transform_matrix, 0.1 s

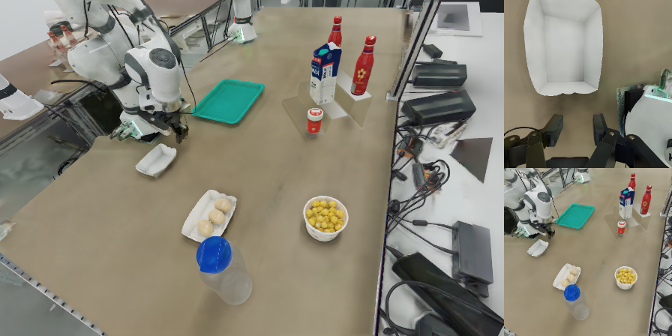R 63 194 53, -2 -37 -93, -5 -93 37, 44. Camera 539 841 642, -55 -34 -76, -41 91 -11
matrix: 0.998 -0.052 -0.021 0.063 -0.056 -0.929 -0.367 0.194 -0.001 0.367 -0.930 0.053; gripper: 0.044

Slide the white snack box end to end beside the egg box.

matrix: 0.998 -0.056 -0.020 0.078 -0.059 -0.929 -0.365 0.193 0.002 0.365 -0.931 0.028
